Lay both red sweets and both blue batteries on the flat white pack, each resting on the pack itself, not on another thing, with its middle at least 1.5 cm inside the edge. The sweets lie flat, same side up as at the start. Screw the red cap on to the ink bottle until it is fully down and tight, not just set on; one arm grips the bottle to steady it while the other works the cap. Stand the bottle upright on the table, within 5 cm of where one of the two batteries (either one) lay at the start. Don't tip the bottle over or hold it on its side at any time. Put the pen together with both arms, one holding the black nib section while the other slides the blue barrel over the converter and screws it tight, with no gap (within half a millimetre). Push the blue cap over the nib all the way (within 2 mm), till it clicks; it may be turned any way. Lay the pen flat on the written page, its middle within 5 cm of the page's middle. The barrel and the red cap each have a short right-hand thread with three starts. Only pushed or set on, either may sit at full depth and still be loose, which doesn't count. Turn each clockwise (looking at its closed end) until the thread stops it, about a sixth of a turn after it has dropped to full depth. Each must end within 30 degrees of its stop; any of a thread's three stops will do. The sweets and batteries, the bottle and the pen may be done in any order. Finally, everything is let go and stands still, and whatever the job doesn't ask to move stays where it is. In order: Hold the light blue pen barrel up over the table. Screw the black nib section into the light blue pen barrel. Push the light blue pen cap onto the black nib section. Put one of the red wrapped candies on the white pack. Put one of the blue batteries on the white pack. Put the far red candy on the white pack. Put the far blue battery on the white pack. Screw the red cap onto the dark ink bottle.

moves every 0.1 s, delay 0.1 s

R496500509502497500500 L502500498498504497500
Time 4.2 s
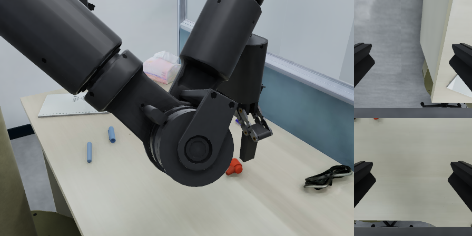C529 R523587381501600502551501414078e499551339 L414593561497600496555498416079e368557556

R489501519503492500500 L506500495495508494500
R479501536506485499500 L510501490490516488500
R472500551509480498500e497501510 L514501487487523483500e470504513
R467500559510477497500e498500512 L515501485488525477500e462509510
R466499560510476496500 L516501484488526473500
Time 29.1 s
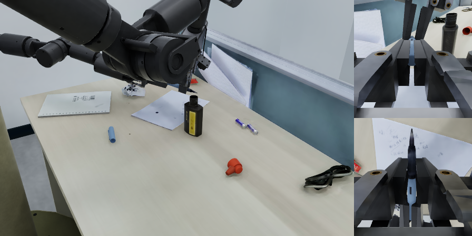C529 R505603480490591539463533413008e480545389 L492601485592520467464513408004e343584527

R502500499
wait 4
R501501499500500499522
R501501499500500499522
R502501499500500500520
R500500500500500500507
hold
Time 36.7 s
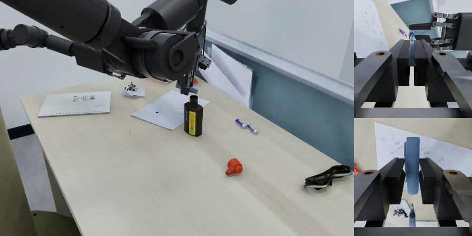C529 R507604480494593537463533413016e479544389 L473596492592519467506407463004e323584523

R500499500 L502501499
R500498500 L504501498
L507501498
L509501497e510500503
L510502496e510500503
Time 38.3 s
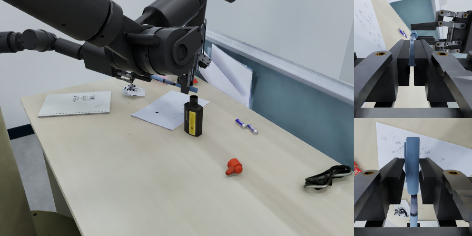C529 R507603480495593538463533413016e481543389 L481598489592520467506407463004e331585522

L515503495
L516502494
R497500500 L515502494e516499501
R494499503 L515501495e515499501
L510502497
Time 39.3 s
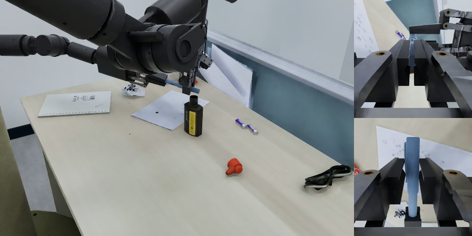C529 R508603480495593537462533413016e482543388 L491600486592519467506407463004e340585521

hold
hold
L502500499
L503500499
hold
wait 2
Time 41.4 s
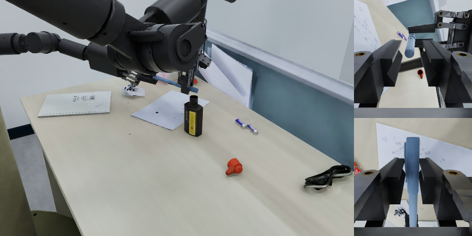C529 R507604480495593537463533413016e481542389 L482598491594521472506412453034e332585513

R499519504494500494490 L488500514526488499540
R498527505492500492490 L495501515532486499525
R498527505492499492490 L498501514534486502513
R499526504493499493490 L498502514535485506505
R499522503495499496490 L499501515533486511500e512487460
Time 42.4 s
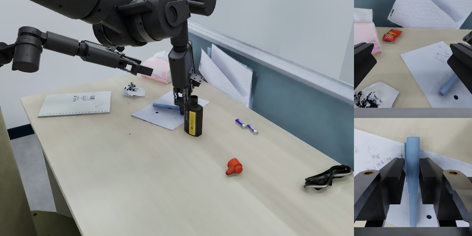C529 R506622483509597523468525408016e475536398 L477600510576549543550498413077e344582478

R500501500500500500512 L500499521495491514500
R500499501500500500505 L501499513496494509500e538494525
L501499506498497504500e519497517
L501498502
hold
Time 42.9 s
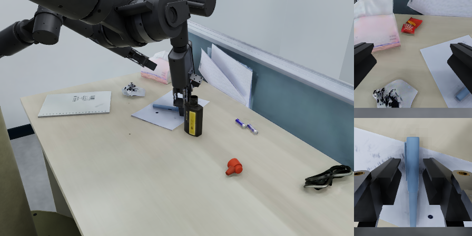C529 R506622483508597523468524409025e475536397 L478599516564561546558501419077e363580489

hold
hold
R500493499 L502500503504504504460
R500486498 L505501506508509509460
R507478499500497497531 L510500512515517516460e528493542
R516474499499493495531 L514501516521523523460e537486554
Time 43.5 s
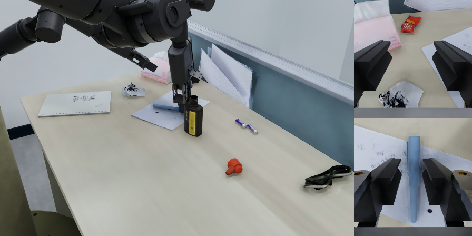C529 R507617482510597522470524408033e477536396 L479600518562565545544519412028e368578495

R531478495497485489524 L517499521525528526479
R543485491495479484507 L519499520524530526494
R549494479492474480500 L518500521523530526506
R550499469490470478500 L518500520522530526506
R541504459489473480500 L517501519520528524506
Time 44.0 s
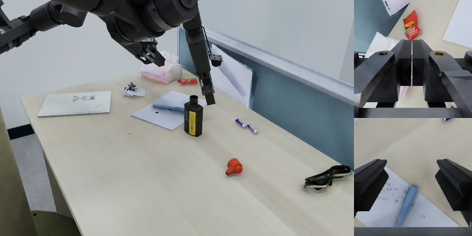C529 R529609475530593520519515403055e483535391 L489601528552574544472563427001e385567517

R532506454489476482500 L516502518517526521506
R519510471493486489500 L512505514510515512505
R511512488498496496500 L509507509503505504505
R504506498 L504505504501501501505
R501502499 L501501501500500500505
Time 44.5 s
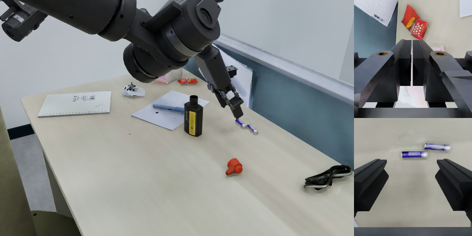C529 R539613463542589519541500409055e490542378 L494604534547577544443564449001e393558525

L501499500500500500505
L500499500500500500505
L500500500500500500505
L500500500500500500505
L505504502500500500505
L510508504500500500505
L518515509500500500505
L525520511500500500505
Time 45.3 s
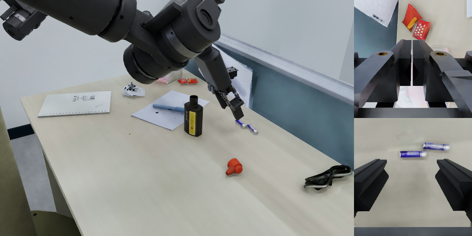C529 R538613463541589519541500409055e490543377 L498608537547577544443564449001e394556524

L524521510500500500505
L521519509500500500505
L514516507500500500505
L508513505500500499505
L505509503500500499505
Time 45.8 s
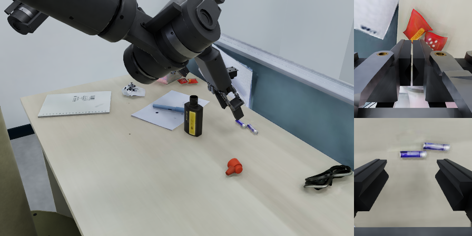C529 R538613463541589519541500409055e490543377 L507617541547576544443564449001e399552522

L502506502500500500505
L501503500500500500505
L500501500500500500505
L500500500500500500505
L500500500500500500505
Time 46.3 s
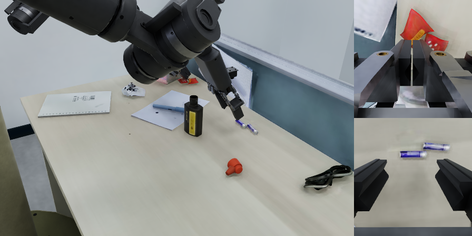C529 R538613463541589519541500409055e490543377 L508619541547576544443565449001e399552521

L500500500500500500505
L500501500499500501505
L500502500499500501505
L500503500500500500505
L500502500500500500505
L500501500500500500505
L499502500500500500505
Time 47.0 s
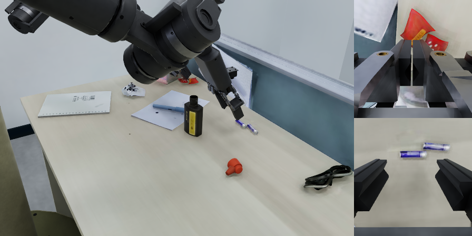C529 R538613463541589519541500409055e490543377 L508619542547576544443565449001e399551521

L500503500500500500505
L500503500500500500505
L500500500500500500505
L500500500500500500505
L499500500500500500505
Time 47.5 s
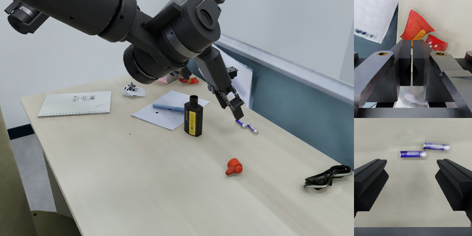C529 R538613463541589519541500409055e490543377 L509619542548576544444565449001e399551521

L500500500500500500505
L500501500500500500505
L500501500500500500505
L499501500499500501505
L499501499499500501505
L499501493499499500505
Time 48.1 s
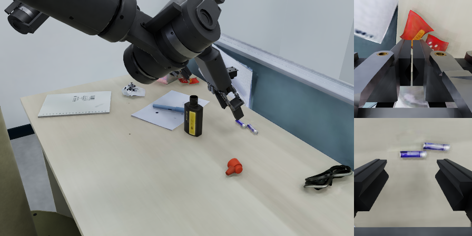C529 R538613463541589519541500409055e490543377 L509619541548576544443565449001e399552520

L499501488500500500505
L498501482500500501505
L498501479500500501505
L498501478499500500505
L498501480499500500505
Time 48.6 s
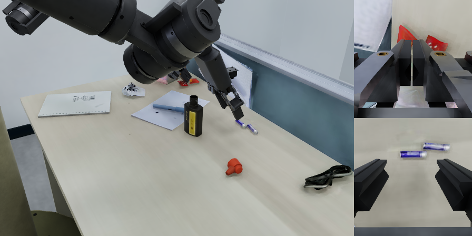C529 R538613463541589519541500409055e490543377 L508619533548576544444565449001e400552517

L498501486500500501505
L499501490500500501505
L499499495499500500505
L499496498499500500505
L498493500498498499505
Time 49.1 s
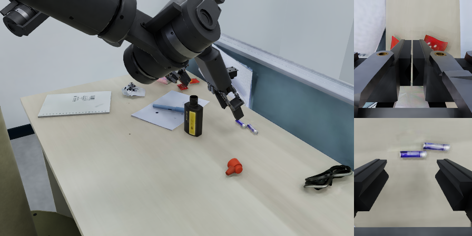C529 R538613463541589519541500409055e490543377 L507619528547577544444564448001e400553513

L499489500497495497505
L496490497490483489540
L493493495483471482540
L490498494480467479540
L490498494479466477526
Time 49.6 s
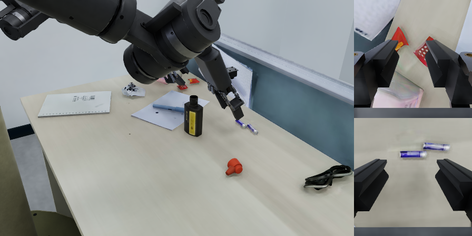C529 R538613463541589519541500409055e490543377 L504615527549575545486557419043e396557511

L490500494478466477514e486516494
L490499493477467477506e488512497
L491498495479470479500
L491499495480471480500
L493500496486479486500
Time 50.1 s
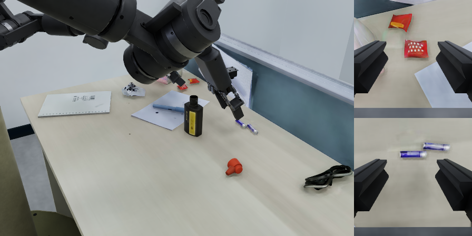C529 R538613463541589519541500409055e490543377 L499614524552572546557511418056e390565507

L496500497491488492500e499501508
L498500499496495496500e502498514
L500499502
hold
hold
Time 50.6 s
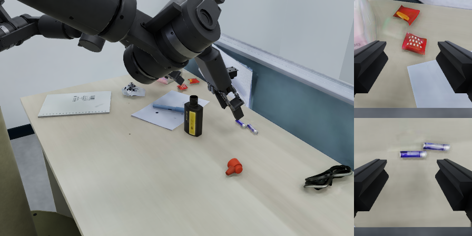C529 R538613463541589519541500409055e490542378 L498615523553571546565501424056e388566508

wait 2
R503504501 L503503502500502500500
R507507502 L506507504500505500500
R509512503 L510512508500507500500
R511516504 L514516510500508500500e500497524
R511517504 L514515510500506500500e503494521
R510516504 L513513510500504500500
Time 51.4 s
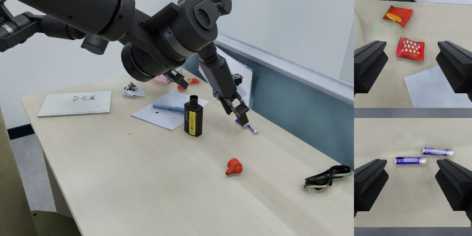C529 R543620464541589519541500409055e488542380 L503621527557571540556501417056e388566514

R506511503 L509509506
R503507502 L505506504
R501503501500499500466 L502503502500500500465
R500500500500500500466 L500500500500500500465
R500499500500500500474 L500499500500500500475
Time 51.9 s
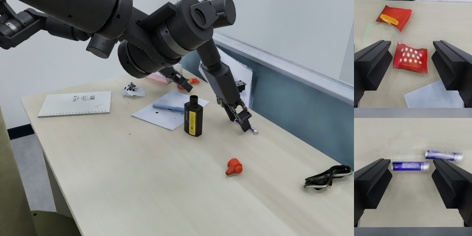C529 R545622465542589520543500409028e487542381 L507623527559571538555500416037e389565516

R498503499499500501493 L500500500500500500486
R499500499500500500506 L500501500500500500486
L500501501500500500486
hold
hold
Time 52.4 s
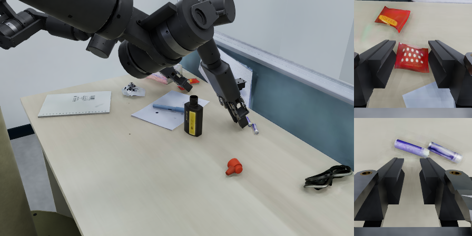C529 R545622465542589520543500409018e487542381 L507623528559571538555500416037e389565516

hold
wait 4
R501500500500500500539
R500500500500500500539
R500500500500500500529
R500500500500500500510
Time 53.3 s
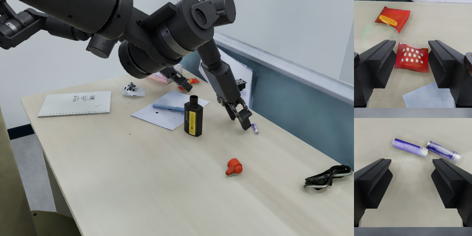C529 R545622465542589519542500409055e488542381 L507623528559571538555500416037e389565516

hold
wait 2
R494490497
R488480494
R487477493
R487476493
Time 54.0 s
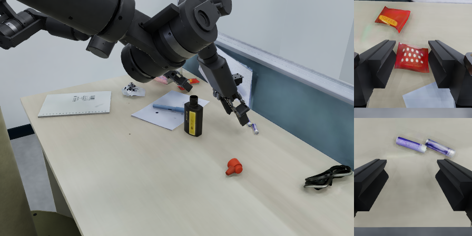C529 R541616463542589519542500409055e489543378 L507623528559571538555500416037e389565516

R493487496
R499497498
hold
hold
hold
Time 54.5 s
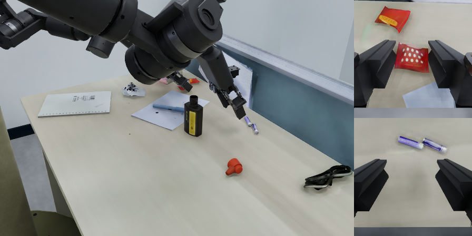C529 R540612462542589519542500409055e489542379 L507623528559571538555500416037e389565516

hold
R503503503500505498500
R507507506501510495500
R512512511502515492500
R517517512502519490500
R514517512502514491500
R512515510502508493500
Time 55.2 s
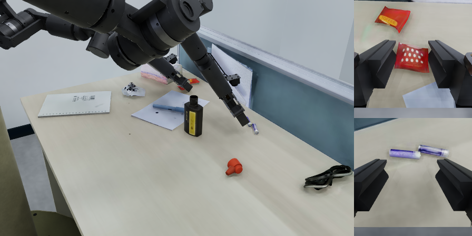C529 R546620466557582509516499401055e481540389 L507623528559571538555500416037e389565516

R509511505501504497500
R505506503
R502502503500500500466
R500500501500500500466
R500500500500500500474
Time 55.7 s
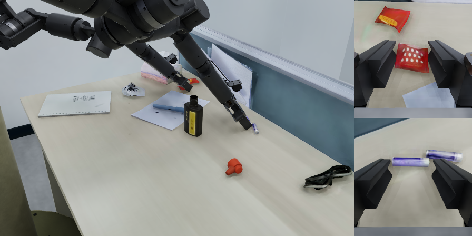C529 R549622468560580508512500401028e476535397 L507623528559571538555500416037e389565516

R500501499500500500493
R500500500500500500505
hold
hold
hold
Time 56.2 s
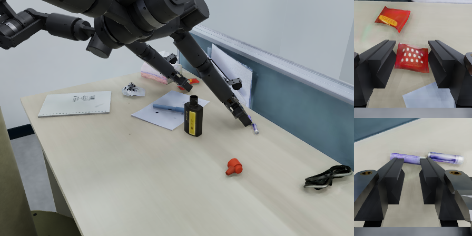C529 R549622468560580508513500401018e476535397 L507623528559571538555500416037e389565516

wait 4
R500500500500500500539
R500500500500500500539
R500500500500500500529
R500500500500500500511
hold
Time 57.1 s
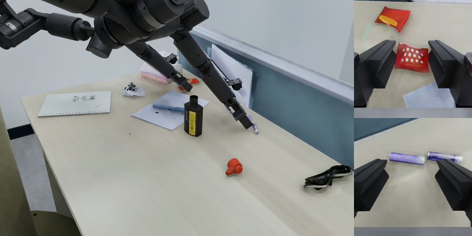C529 R549622468560580508513500401055e476536396 L507623528559571538555500416037e389565516

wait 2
R492490499
R483481498
R480480497
R481480496
R489489498
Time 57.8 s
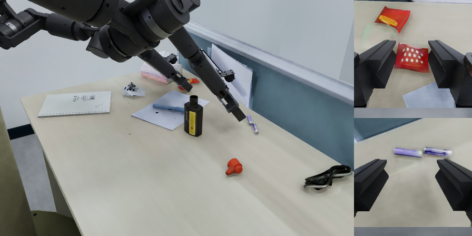C529 R542614467560580507512500401055e478540392 L507623528559571538555500416037e389565516

R498498499
hold
hold
hold
R501500499499494502495
R503499498498488503495
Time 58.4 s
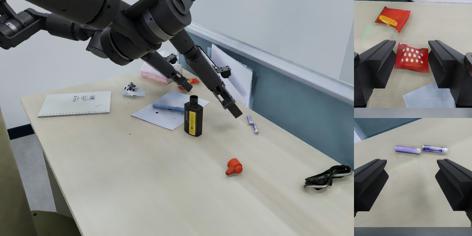C529 R541613467559581509516499401055e482541387 L507623528559571538555500416037e389565516

R508498495498477504495
R510498494498467506500
R514499490499463505500
R514497492500461504500
R514496492502462502500
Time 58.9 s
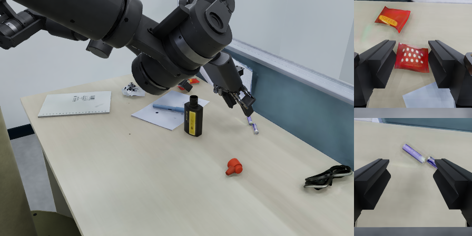C529 R545613465537586536572498431050e495543367 L507623528559571538555500416037e389565516

R513496492504463500500
R512498494506466499500
R511499497506470499500
R507504501504484500500
R503507506502496502500
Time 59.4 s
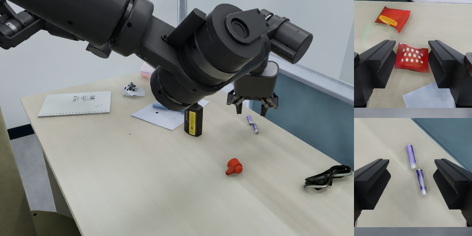C529 R552613462512582556598499480050e501541355 L507623528559571538555500416037e389565516

R500504505
R499501502
hold
hold
R501502504501500499479
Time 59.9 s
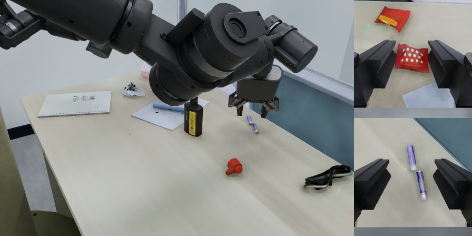C529 R551614463510582557598500482050e500541359 L507623528559571538555500416037e389565516

R501505508501500499479
R501511514500499500486
R502516518
R501514519
R501514516
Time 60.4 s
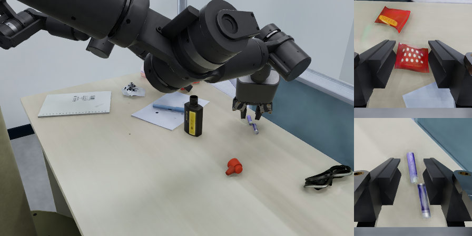C529 R552620470510581557599500483027e498540367 L507623528559571538555500416037e389565516

R501510511
R500505507
R500502503500500500473
R499501501500500500473
R499500501500500500482
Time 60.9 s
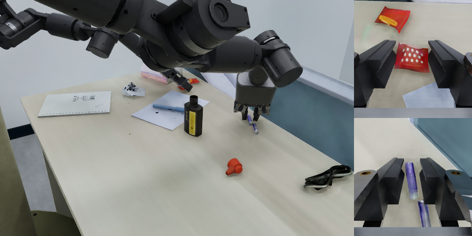C529 R553622474511581558599499483010e496537374 L507623528559571538555500416037e389565516

R500500500500500500491
R500500500500500500491
R500500500500500500491
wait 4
R500494499 L498493499
R500487497 L497486498
R496479497 L490476495499503501490
R492472499500498500491 L482469492499507502490
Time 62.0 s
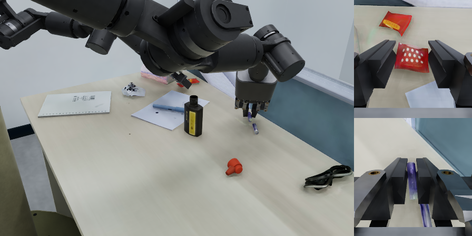C529 R552617474510581558598500482010e497538371 L505617527559572537553501415037e386566520

R480476509500496500491 L468471489498515503490
R471483517500496500491 L457475486497521505490
R458490529501493500491 L445485485495530508490
R450497537501492500491 L438490482494537511490
R443500538501492500491 L436496484490540510490e459490561
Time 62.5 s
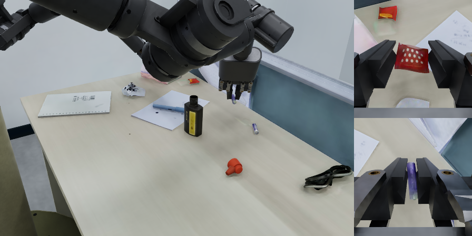C529 R535609485504580559600501492010e496539371 L480606519559581503507499400037e370568539

R441501535502491500491 L440497483485542507490e457481560
R437502529502491500491 L438501483485540496490
R435501524501491501491 L436503483486537486490
R433502518501491500491 L433511483490531485490
R432501515502491500491e483519503 L437513484494525484490
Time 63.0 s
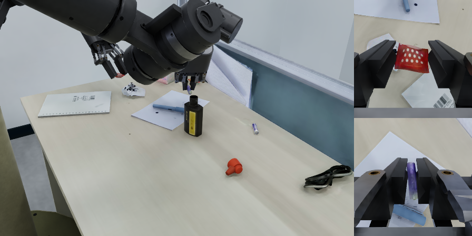C529 R502609499495579562600501508010e488545377 L448607510548570447436487425037e341563561

R431503509502490500491 L448518485498519487490
R431502507503491501491 L458522489501513490490
R431502500503491501491 L473523493502507494490
R432502494502492500491 L484524496502503498490
R434503487502492500491 L494517498
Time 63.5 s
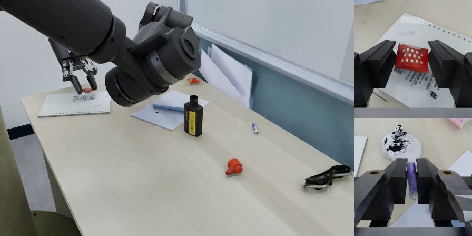C529 R466610501484576563597501524010e481554376 L429617504545562436418500442037e320563561

R435503484503492500491 L498512499
R446507485502494500491 L500505500
R457511488501495500491e483518492
R473515493501497500491e484516493 L500500499500500500518
R484518496501498500491 L501500500500500500518
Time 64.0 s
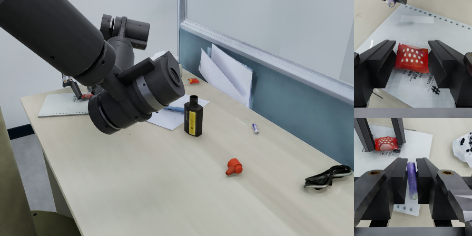C529 R439615495477574563594500534010e475562372 L428620504545562436418500442038e319564560

R493516498 L501500500500500500516
R498511499 L500500500499500500505
R500505500
hold
R500500500500500500518
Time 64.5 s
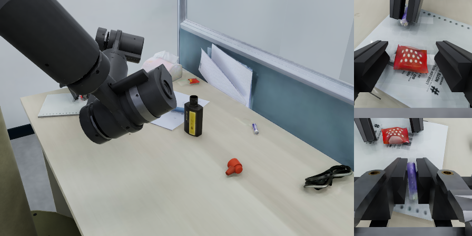C529 R438619494477574564594500535010e472565370 L428621504545562436418500442053e319564560

R500500500500500500518
R500500500500500500516
R500500500500500500507
hold
hold
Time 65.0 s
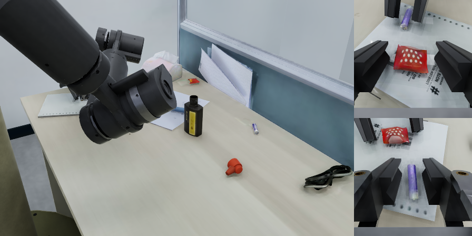C529 R438619494477574564594500535025e473564370 L428621504545562436418500442053e319563561

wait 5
R500494498 L499494501
R501487496 L498489503
R512477495500501500525 L503482507500497501500
R522470495500501500525 L509478510499495503500
R537471498500503500519 L524481512498491505500
R549474501499504500505 L537485513498487507500
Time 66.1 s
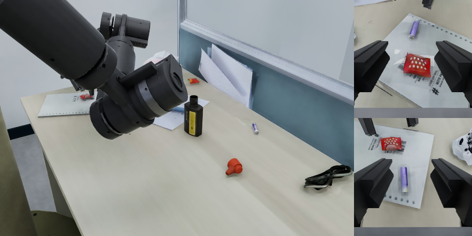C529 R446608493478573564594500533048e479560369 L433612508547563438424494435053e324563562

R560478504499505500500 L551490513500481509500
R565480506500505500500 L559496514502476511500
R567485501500506500500 L563498514505472511500
R566487497499506500500 L564498515508469512500
R567493489499506500500 L563496514512465504500
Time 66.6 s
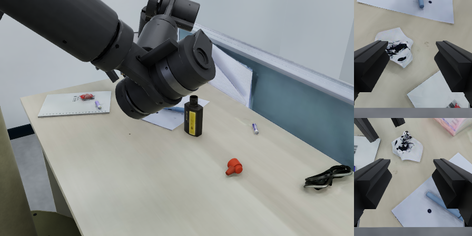C529 R480599493484574565597500524048e489552368 L462611516555577468467484407053e347568552

R567495484500506500500e512494488 L561494514515462497500
R568500479500507500500e510497485 L559497512511463492500
R566501477500507500500 L561495512509465488500
R565504472499507500500 L555499511506470490500
R563506470500507501500 L552498508503475492500
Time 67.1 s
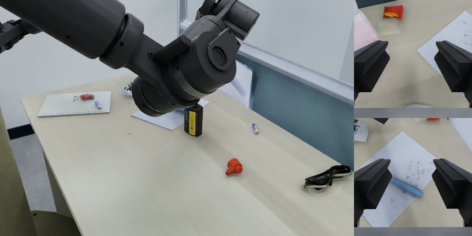C529 R515598482492575566599499513048e495548360 L494611523567570524533501405053e371575525

R558511465500506501500 L534501508501486496500
R554515461500506500500 L519502504501497498500e516488506
R550519457500506500500 L507503504e508492515
R547522454500506501500 L502501501
R543522458500505501500
